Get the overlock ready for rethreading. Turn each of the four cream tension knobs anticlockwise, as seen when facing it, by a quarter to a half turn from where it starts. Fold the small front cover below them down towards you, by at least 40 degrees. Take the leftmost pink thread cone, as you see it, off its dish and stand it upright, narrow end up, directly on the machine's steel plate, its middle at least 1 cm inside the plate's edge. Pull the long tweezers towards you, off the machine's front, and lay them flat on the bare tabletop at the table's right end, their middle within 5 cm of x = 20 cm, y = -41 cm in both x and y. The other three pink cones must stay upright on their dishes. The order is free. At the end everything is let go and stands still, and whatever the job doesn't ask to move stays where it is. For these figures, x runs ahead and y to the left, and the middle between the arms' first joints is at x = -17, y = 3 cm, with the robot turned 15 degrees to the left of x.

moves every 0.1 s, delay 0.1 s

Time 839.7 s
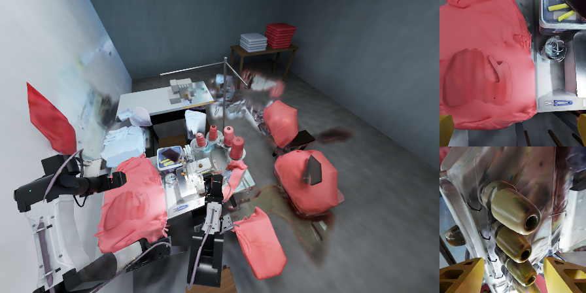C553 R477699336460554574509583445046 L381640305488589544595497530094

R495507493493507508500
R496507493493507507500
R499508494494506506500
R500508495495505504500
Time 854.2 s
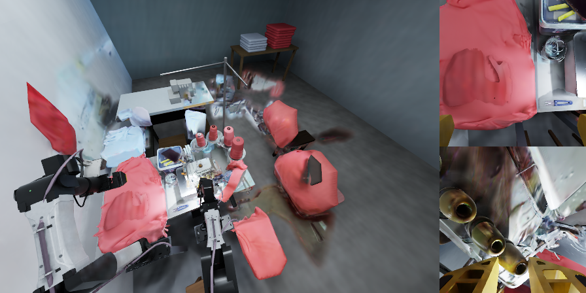C553 R469700331461555574477572435022 L381640305488589544595497530094

R500500500515479471500
R499501500515478470500
R500501500515478470500
R500501500515478470500
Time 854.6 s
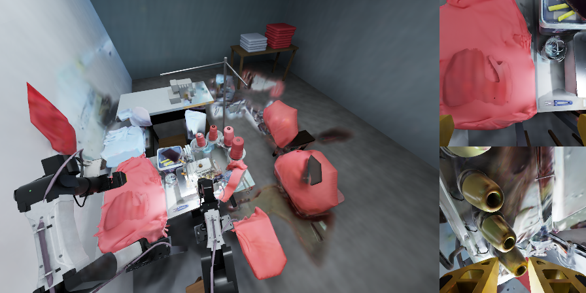C553 R469700331461555574508582443022 L381640305488589544595497530094

R500501500515478470500
R499501500515478470500
R500502500515478470500
R500502500515478470500
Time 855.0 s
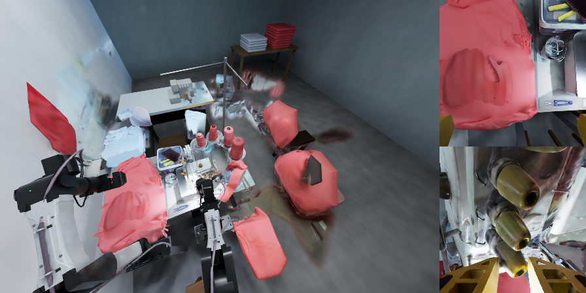C553 R469700331461555574540582460022 L381640305488589544595497530094

R500502500511484477500
R500501500507490485500
R500501500503494491500
R500501500502497495500
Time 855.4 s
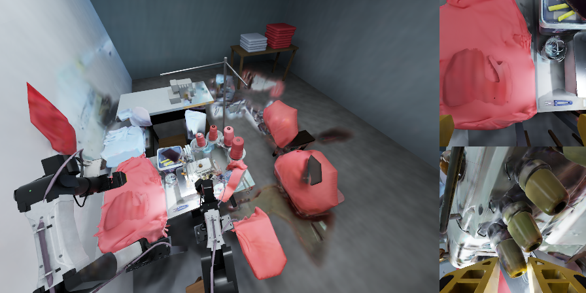C553 R469700331461555574560576475021 L381640305488589544595497530094

R500501501501498496517
R500501500501498497517
R500499501502499498510
R500496503
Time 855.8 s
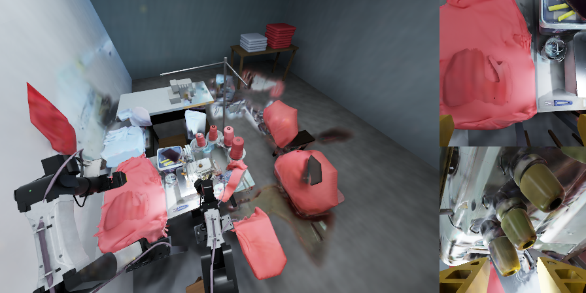C553 R469701330461557573563574475037 L381640305488589544595497530094

R500496503
R500496502
R500498501498505506500
R500498501494509512500
